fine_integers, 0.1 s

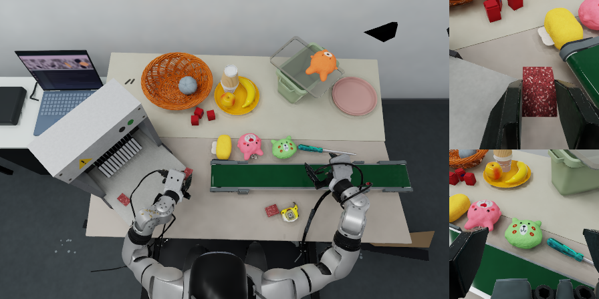R 351 -293 226, 84 34 -43, 38 -93 -1, 82. L 333 125 126, 80 -31 -52, -36 -93 0, 26. Camera 79 -5 1034, 36 0 -93, 0 -100 0
35088,-29260,22563,-24471,-4748,-15432,8180,33269,12461,12624,25460,-4838,14362,2553

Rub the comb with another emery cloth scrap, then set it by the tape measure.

35083,-29251,22554,-24468,-4748,-15431,8180,32518,8663,11824,24347,-6682,13764,0
